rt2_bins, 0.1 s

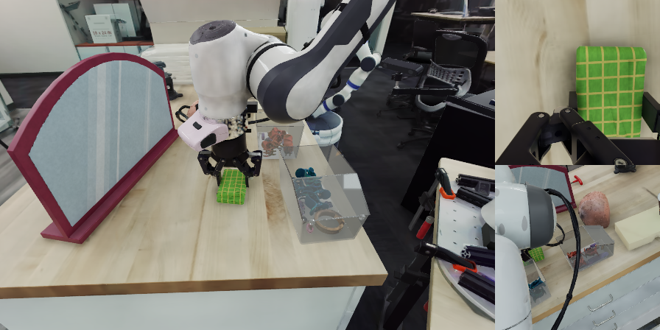R 573 263 21, 9 -19 -98, -87 -49 1, 64. Camera 271 629 393, 48 -67 -56, -82 -57 -1

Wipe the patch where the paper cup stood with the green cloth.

0 128 128 128 128 128 128 170
